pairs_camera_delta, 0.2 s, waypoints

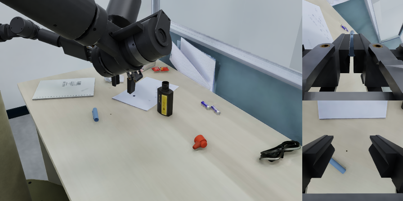R -86 -46 920, -4 78 63, 82 38 -43, 48. L -122 -141 1029, 92 33 -20, 2 -55 -84, 4. Camera 511, 0 -87 -50

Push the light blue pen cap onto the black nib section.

R: position x=-62 y=+34 z=-24 rotation rx=-6.0 ry=-31.2 rz=-24.5 grip=+2 | L: position x=-5 y=-1 z=+1 rotation rx=-4.9 ry=-1.7 rz=+0.9 grip=-4
